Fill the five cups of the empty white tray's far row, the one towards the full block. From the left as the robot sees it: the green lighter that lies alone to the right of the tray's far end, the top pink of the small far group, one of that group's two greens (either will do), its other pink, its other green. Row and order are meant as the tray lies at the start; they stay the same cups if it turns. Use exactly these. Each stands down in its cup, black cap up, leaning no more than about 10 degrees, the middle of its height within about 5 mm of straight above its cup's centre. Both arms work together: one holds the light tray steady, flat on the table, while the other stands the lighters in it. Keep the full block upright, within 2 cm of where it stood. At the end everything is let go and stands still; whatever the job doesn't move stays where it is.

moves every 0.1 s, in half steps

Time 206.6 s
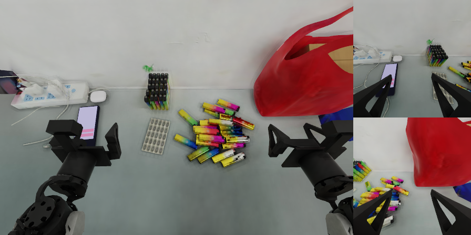C564 R569598291497538592600503502089e566583133 L448598291498539592600500502089e457583132

R475508508486494494460 L510506497494502502500
R451514517470486490460 L524506497490506501500
R431510529472484490467 L534508496489508499500
R436500536481486491488 L537506497492506500500
R436508532479488492500 L537508497492504500500
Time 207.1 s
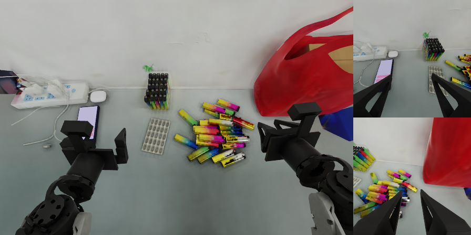C564 R556602294492558581599497512041e568587143 L453602289502547588600501498089e456583132

R435518528477488492500 L539510497492504500500e491502505
R436518530477486492500 L537510497492504500500e489502505
R457504530491490497500 L537510497492506500500
R475496522 L520502502
R485498511495500497500e378494510 L508494506
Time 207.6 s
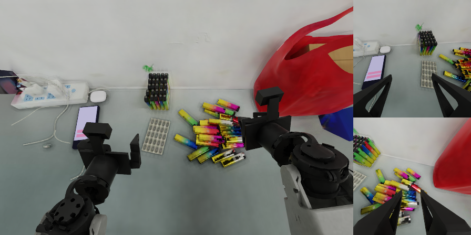C564 R546604300489566574598493520041e563591154 L461605287505553585600501494089e455583132

R482506501491498498500e350486508 L502492506
R481508499492500500500e385488508 L504492505e497502505
R480508498493500504500e426490506 L501496504
R487504500 L501496504
R496502501
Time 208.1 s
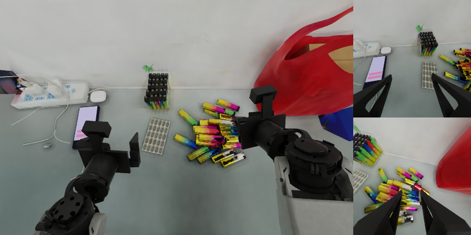C564 R544604300488568572598494521041e547589155 L460605288504553585600502495089e454583133

hold
R496502501
R496502501
hold
hold
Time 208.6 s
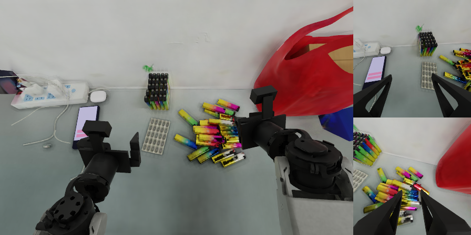C564 R544605300488569572598494521041e548589155 L460605288504553585600501494089e454583133

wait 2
R487500504498484501500 L510506497496504501500
R473500508499468502500 L520510496492506500500
R477496515500464500500e599518537 L532516496490506501500
R482494516502462499500e605516543 L539520499490506501500
R480494517500460500500 L545526497490508501500
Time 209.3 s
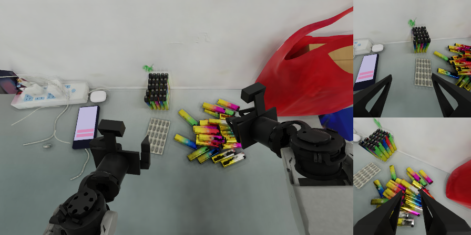C564 R537605301467570564588498547041e563592162 L468608287508559580599500489089e454584135

R476496518500462500500 L541534496488506502500
R476494518500462500500 L537536497489506503500
R476494518501462502500e555502557 L537538499488506502500
R465504523495472485500e533500569 L532542501490506501500
R448514528491482469500 L528544502490506501500
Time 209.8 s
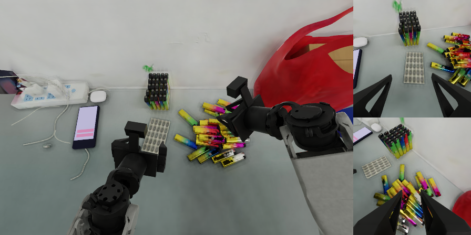C564 R528607304455575548570497571041e577593175 L477617286512567574599501484089e455586138

R451502519494488481500 L515530500494504502500
R463506524497490484500 L507524502494504502500
R461528522492490475500 L503528503492506500500
R452526513490490480500e422502534 L503526503492506500500
R457498511515456479500e493498531 L499524502
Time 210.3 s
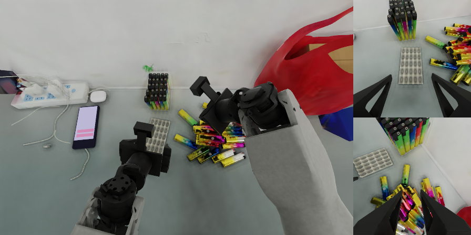C564 R519613307466586539562490578041e568593186 L479622286514571569598500480089e454587141

R483488507534420469500 L498526501
R519500507542406454500 L501522498
R530500510544408451500e636474555 L500510500
R519498507533430463500e596478542
R514498504535424462500e595472544
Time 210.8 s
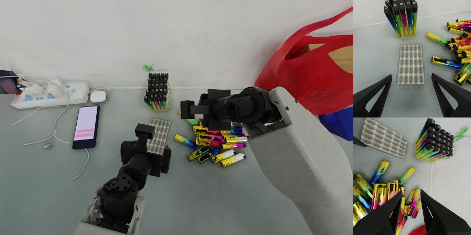C564 R516612307463585538491456589041e590589196 L479626286514572568598500480089e454587142

R512496507537418462500
R515496508525446474500
R519492513529444470500
R507492510537422464500
R507496502539408457500
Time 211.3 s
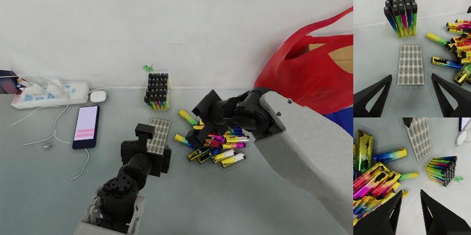C564 R514613305462585537428448546041e607581206 L479626286514571569598500480089e454587142

R519490515543410456500
R520488519545410455500
R513488515544408458500
R514490511541408456500
R515490514541410456500
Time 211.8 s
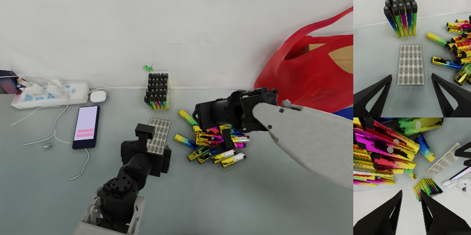C564 R515613306462585537411478459041e622567221 L479626286514571569598500480089e454587142

R496506522520440463500e518428595
R478520523501466468500e481448598 Le488500502
R464528526494478473500e458464596 Le488500502
R465514521497486482500e465468577
R472508519495488485500e468468566
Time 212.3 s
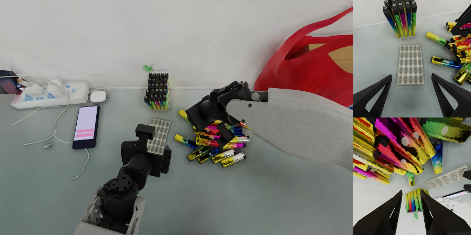C564 R511619308471591529422495438041e620557238 L479626286515571569598500479089e452587142

R484510517493488485500
R493514517493490485500
R488512510494492487500e479468548
R487510500495494491500e487460548
R493506504
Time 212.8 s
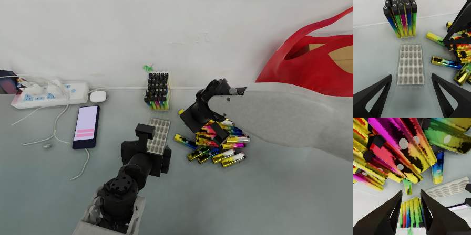C564 R510625307479596521426499433041e616551247 L479626286515571569598500479089e452587142

R496494522
R500504513e502468527
R498514501e501462531
R498508499
R495488518
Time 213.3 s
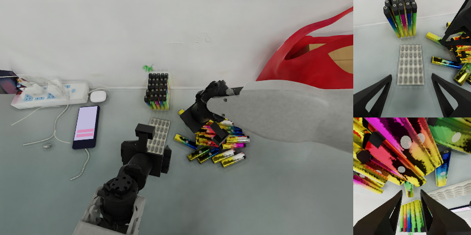C564 R510627309480596521426499433041e616546252 L479626286515571569598500479089e452587142

R493488512
R496498501
Re500492506
hold
hold
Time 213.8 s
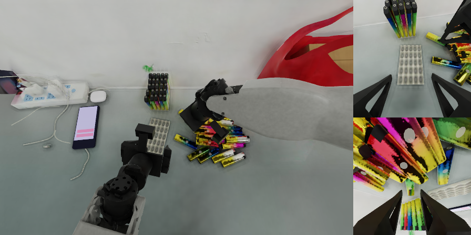C564 R510626309480595522426500433041e616545253 L479626286515571569598500479089e452587142

R497494503
hold
hold
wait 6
R498512507500498500500 L498512499
R495522510 L494520502
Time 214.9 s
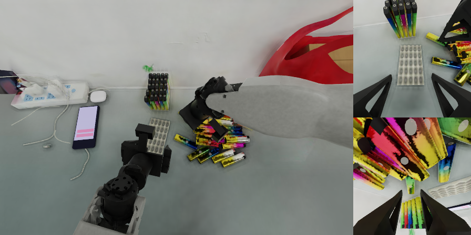C564 R509627310479595522426500433041e615545254 L479627287515571569598500479089e452587142

R495524512502496499500 L494526500
R496516507e491490513 L496518499
R499514504e495490510 L498512501
R500510508 L498514501
R498510507 L498516501
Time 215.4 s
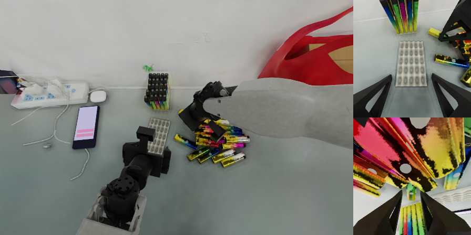C564 R509631311479595522427500432041e613544255 L479631287514571569598500479089e452587142

R499510502 L499514498
R498510501 L499512498
R500512500 L500512500
R500510500500500500495 L499510498500502500495
R499506498498500501495 L499510498498502501495
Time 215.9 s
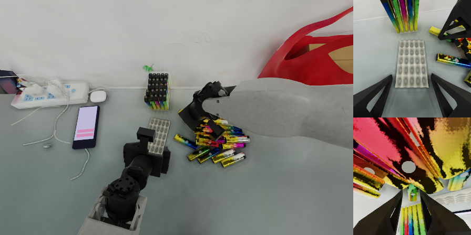C564 R509633313479595523427500432038e612544255 L479632287514570570598501479086e452587142

R499504498500500500493 L499510496498502501493
R499502498500500500493 L501508498498500499493
R499502498500500500493 L501508496498500499493
R499502498500500500493 L503508495498500499493
R499502498500500500493 L505508494498502499493
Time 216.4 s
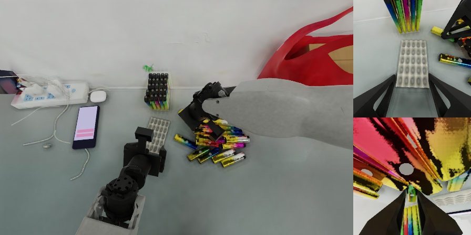C564 R508633312478595522427499432024e612545255 L477632288513570570598502480072e451587142

R500502500500500500493 L506508494498502499493
R502502499500500500493 L509506495498502499493
R502502499500500500493 L509506495497502497495
R500500500500500500495 L509506495497502497495
R502500501500500500495 L509506495497502497506
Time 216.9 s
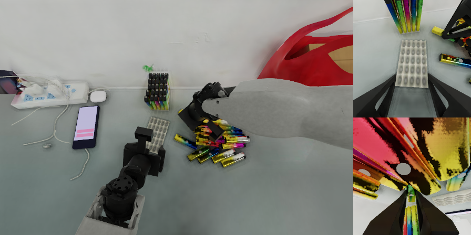C564 R508633312478595522427499432021e612545255 L477632288513570570598502480070e451587142

R502500501500500500507 L508506493
L509506495
L509506495
L509506495
L508506493
L508506493
L509506495
L509506495
R503482497500500500490 L509506495
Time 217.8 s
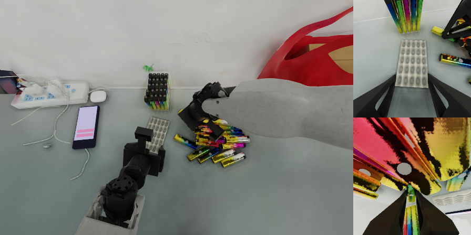C564 R508633312478595522427499431021e613544255 L477632288513570570598502480070e451587142

R505464496 L509506495
R508440491498504515490 L508506493
R506420494500508534490 L508506493
R509416495500510540490 L509506495
R514426492498512536490 L509506495
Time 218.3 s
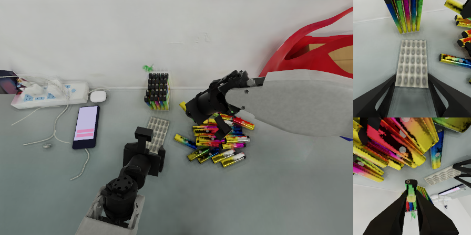C564 R509616311460588524425484436021e624541250 L477632288513570570598502480070e451587142

R498426488495510537490 L509506495
R485428479493508540490 L509506495
R471432481493508540490 L508506493
R461438482493508540490 L508506493
R475468487472530531490 L509506495
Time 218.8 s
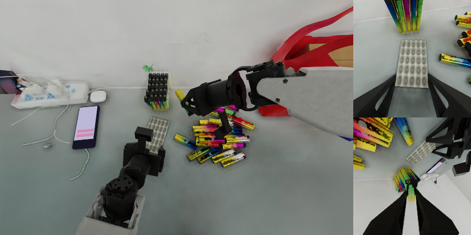C564 R503599308434571524430453446021e632540243 L477632288513570570598502480070e451587142

R492494488467532516490 L509506495
R499508490458542513490 L509506495
R497506490466534512490 L508506493
R493502492455546518490 L508506493
R494502494442560522490 L509506495
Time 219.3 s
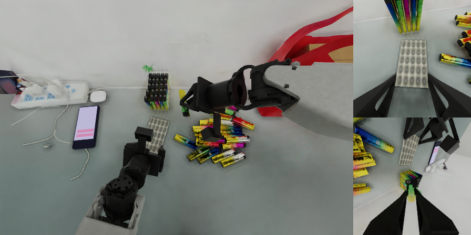C564 R503599308434571524427432497021e631546239 L477632288513570570598502480070e451587142

R494500494457544517490 L509506495
R492506486453546516490e486540473 L509506495
R495506489435564522490e479550467 L509506495
R490502488427576528490 L508506493
R491510484428572526490 L508506493
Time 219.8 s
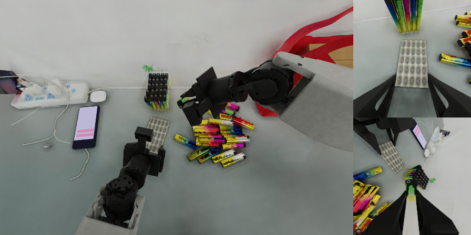C564 R503597309434570525460438568021e627556232 L477632288513570570598502480070e451587142

R492512481426572526490 L509506495
R489508485426574526490 L509506495
R490506486428574526490 L508506493
R487506485428574526490 L509506495
R456502478450542534490e425576439 L509506495
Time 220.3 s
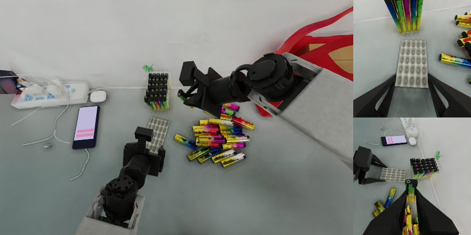C564 R503597310433570525526490596021e617570221 L477632288513570570598502480070e451587142

R424494475475516541490e424566448 L509506495
R437498479489502526490 L508506493
R443518486491500526490 L509506495
R445522504493502533490 L509506495
R461520510494506523490 L509506495
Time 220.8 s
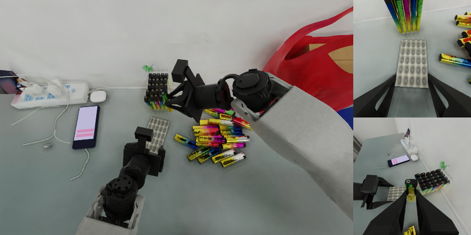C564 R490599309418553523532507595021e604580213 L477632288513570570598502480070e451587142

R456538492490500524490 L509506495
R455538497490500530490 L509506495
R471538507490502524490 L508506493
R477536501491500519490 L509506495
R480526504494498521490 L509506495
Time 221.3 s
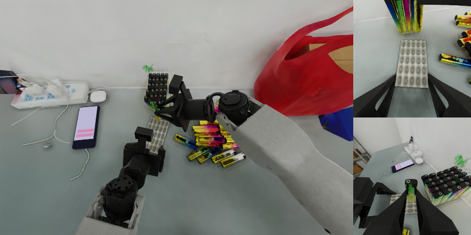C564 R482609308409537519528521594021e595585209 L477632288513570570598502480070e451587142

R484524509495500518490 L508506493
R487520506496500516490 L509506495
R489514503498500513490 L509506495
R492512500497500509490 L508506493
R492510500 L508506493
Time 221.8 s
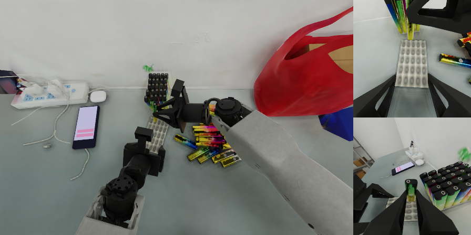C564 R480614309406529518526526593021e591586209 L477632288513570570598502480070e451587142

R492508502 L509506495
R493506504 L509506495
R492508502 L508506493
R494504502 L509506495
R496498501 L509506495
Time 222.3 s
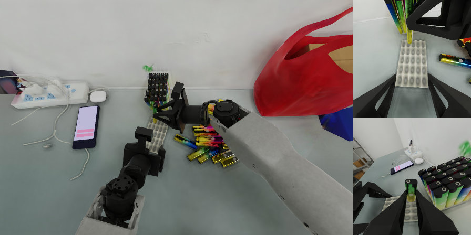C564 R480617309406528518526527593021e589587209 L477632288513570570598502480070e451587142

R496494499 L509506495
R496494501 L508506493
R496494501 L509506495
R496494501 L509506495
R496496501 L509506495
R498496501 L509506495
L509506495
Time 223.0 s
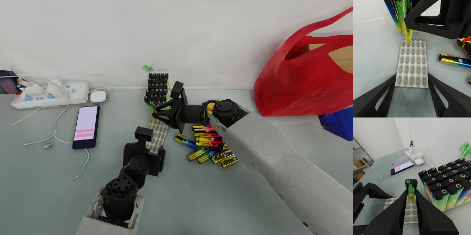C564 R479617310406528518526527593021e589587209 L477632288513570570598502480070e451587142

L508506493
L508506493
R489512499504500499490 L508506493
R479522498506500500490 L509506495
R482518497 L508506493
R491512498 L508506493
R499514502504500499490 L508506493
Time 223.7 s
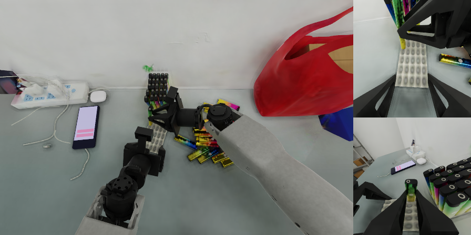C564 R476620308405526518524524594021e586587209 L477632288513570570598502480070e451587142

R502518506 L509506495
R502516506 L509506495
R499512511504502499490 L508506493
R502514514507502496490 L508506493
R503514511517502493490 L508506493
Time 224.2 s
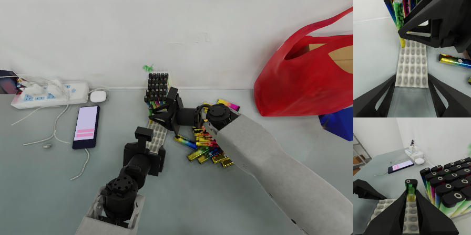C564 R476621311405526520525518595021e586587210 L477632288514570570598501480070e451587142

R502510508524502491490 L507506496
R501510496520500492490 L507506496
R502508493515502495490 L506506494
R502506491513502496490 L506506494
R502506491510502497490 L506506494
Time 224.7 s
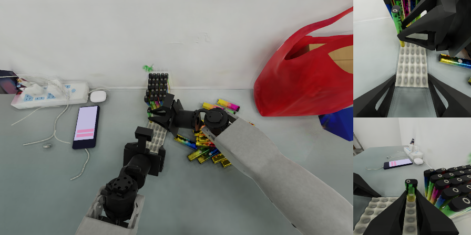C564 R475623310407527524526501597021e587587210 L477632288514570570598501480069e451587143

R503504495 L507506496
R503504497 L507506496
R504504499 L507506496
R504504499 L506506494
R504504499 L506506494
R504504499 L506506494
R504504499 L507506496
L507504496
L507506496
L506506494
L506506494
R500498500500500500527 L507506496
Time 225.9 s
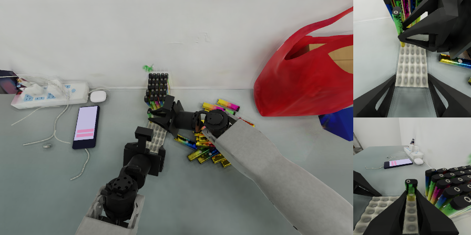C564 R475623309407527525526500597024e588587209 L477632288514570570598501480069e451587143

R500496500500500500527 L507504496
R511494497500500500519 L507506496
R519488494 L506506494
R536482495501500483500 L507506496
R551478497502500466500 L506506494
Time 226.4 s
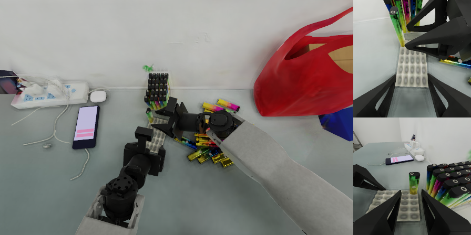C564 R480623306410536524525499597046e593586208 L477632288514570570598501480069e451587143

R565468508505498463500 L507504496
R573464520505496467500 L506506494
R558472520503498476500 L505506496
R560478517503498474500 L505506494
R561482515501496470500 L507506496
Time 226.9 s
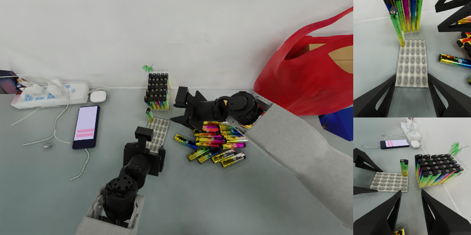C564 R496619309422558524523491597046e606579213 L477632288514570570598501480069e451587143

R550484512501494477500 L507506496
R560480526503496476500 L507504496
R567482528501496470500 L506506494
R555482523501496475500 L506506494
R527484519532466480500 L506506494
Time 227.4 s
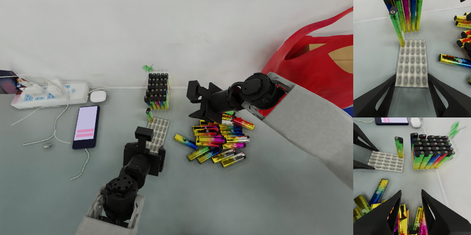C564 R509617313436574521517487598046e615572219 L477632288514570570598501480069e451587143

R502488508559434480500e534460536 L507506496
R501492502565422478500e532458536 L507506496
R503484511567424480500 L507504496
R504484513567422480500 L507506496
R505484515567422480500 L506506494
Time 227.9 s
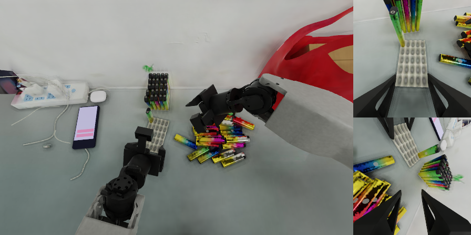C564 R509618311436574520446438557046e623562228 L477632288514570570598501480069e451587143

R504484513567424480500 L506506494
R503488511566424478500 L506506494
R503488510561430480500 L507506496
R501488510538456488500 L507504496
R501488510542452487500 L507504496
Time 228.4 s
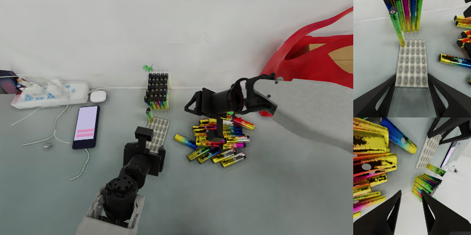C564 R509617312436574521423438484046e627554235 L477632288514570570598501480069e451587143

R500492506559432480500 L506506494
R503496503568418475500 L506506494
R503488510576412475500 L506506494
R504486513578412474500 L507506496
R507488515561430480500e507452538 L507504496
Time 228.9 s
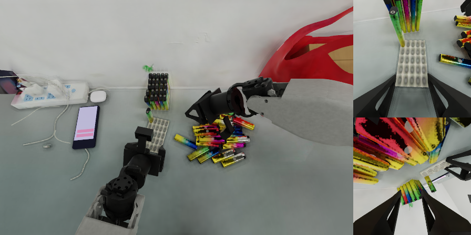C564 R509618312436574521442471424046e629546241 L477632288514570570598501480069e451587143

R534488521536452473500e509454531 L505504496
R561488530514476464500 L506506494
R558486533505494474500 L507506496
R554484534501496477500 L507506496
R554496527499496475500 L507504496
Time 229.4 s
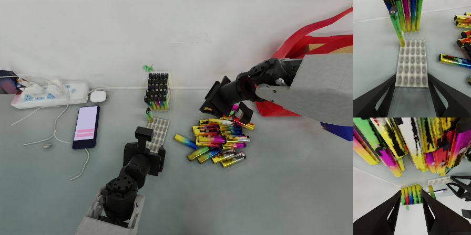C564 R521617317452586518453491412046e632536246 L477632288514570570598501480069e451587143

R553502524499496475500 L506506494
R531494520500498485500 L506506494
R521502515499496484500e491472526 L506506494
R519508513499496482500e486472531 L507506496
R516504518499496482500 L507506496
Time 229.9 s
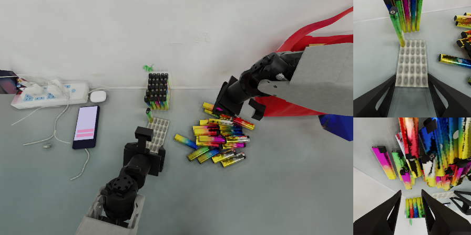C564 R531621318467593514455497411046e631531251 L477632288514570570598501480069e451587143

R506494519500496485500 L507504496
R502496514501496489500 L506506494
R497502509 L506506494
R495508504 L507506496
R496514501 L505504496
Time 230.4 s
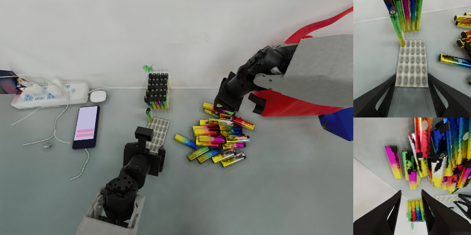C564 R533621321473595514456501410046e629529254 L477632288514570570598501480069e451587143

R496514499 L507504496
R494510500 L506506494
R492504500 L506506494
R492500500 L507506496
R492498500 L507504496
R494498502 L507504496
R494498502 L507506496
R494496502 L507504496
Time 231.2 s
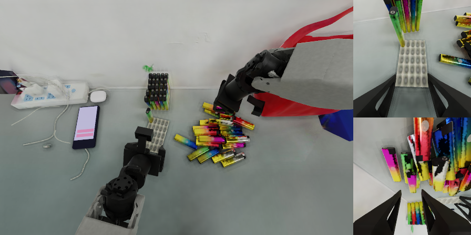C564 R533623321473595514456500410046e628530253 L477632288514570570598501480069e451587143

R494498502 L506506494
R496498501 L506506494
L507506496
L507504496
L507504496
R496512501501502502496 L506506494
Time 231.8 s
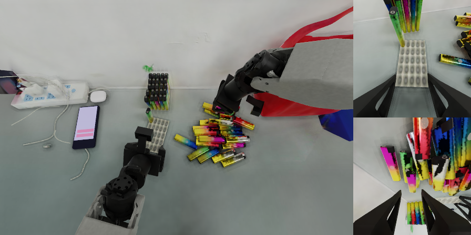C564 R532623321472595514456500410045e628531254 L477632288514570570598501480069e451587143

R492522502 L506506494
R492528500501502502500 L506506494
R489524499 L507504496
R496520499 L507504496
R498516501 L507504496
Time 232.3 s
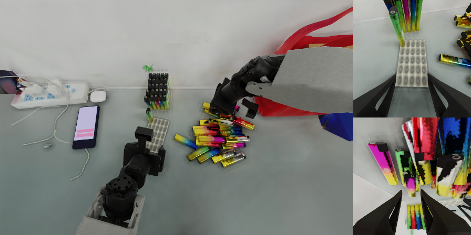C564 R530628322471595514456500410042e626533254 L477632288514570570598501480069e451587143

R500516500 L505504496
R501514498 L507506496
R501512498 L507506496
R500512500 L506506494
R500508500500500500495 L506506494
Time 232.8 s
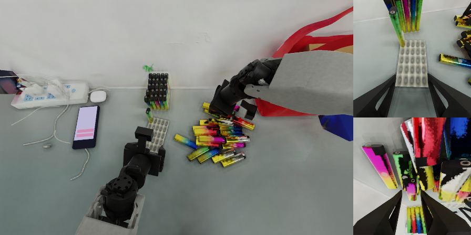C564 R530630322471595514455500411041e625534254 L477632288514570570598501480069e451587143

R500506500500500500495 L507506496
R500504500500500500493 L507504496
R502504499500502500493 L506506494
R502504499500502500493 L506506494
R504504499499500498493 L507506496
